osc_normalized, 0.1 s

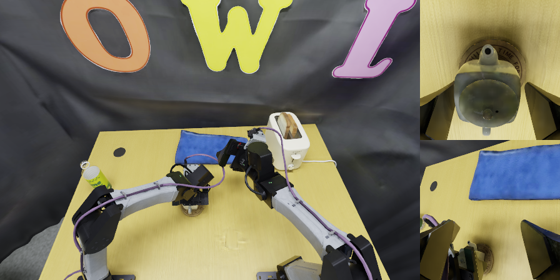R 376 -131 231, 87 37 -32, 17 -84 -52, 87. L 287 22 47, 46 2 -89, 1 -100 -2, 86. Camera -105 -69 885, 65 1 -76, -1 -100 -2

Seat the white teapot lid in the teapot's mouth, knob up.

[0.000, 0.000, 0.000, 0.000, 0.000, 0.000, -1.00, -0.018, 0.003, 0.056, 0.000, 0.000, 0.000, -0.99]
